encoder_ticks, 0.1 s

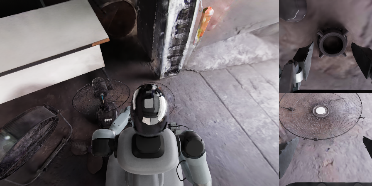R joints -112 72 27 123 12 -14 3, 286 -205 267, 79 13 -60, 15 -99 -3, 92. L joints 45 -78 9 -65 -110 -6 -68, 364 116 19, 0 0 -100, 91 -42 0, 57. Camera -190 41 1591, 50 -1 -87, -1 -100 0
779,2866,2356,3443,2190,1884,2086,92,2561,1163,2153,1310,797,1978,1277,57

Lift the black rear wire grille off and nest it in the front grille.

779,2866,2356,3443,2190,1884,2086,88,2561,1163,2154,1310,797,1978,1276,58
